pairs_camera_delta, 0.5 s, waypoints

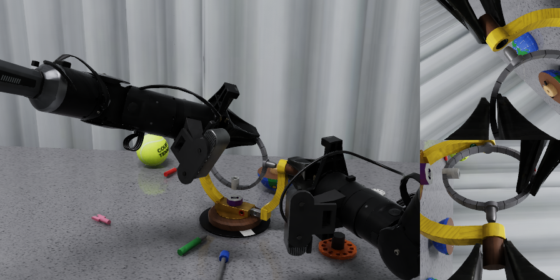R 129 45 744, -41 -31 86, 0 -94 -35, 17. L 59 -8 762, 87 17 47, -45 69 57, 6. Camera 391, 0 -95 -32

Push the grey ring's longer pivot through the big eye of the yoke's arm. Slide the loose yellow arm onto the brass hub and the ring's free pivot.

R: position x=-4 y=+0 z=+3 rotation rx=-0.3 ry=+0.1 rz=+0.1 grip=-17 | L: position x=+0 y=+0 z=+0 grip=-6
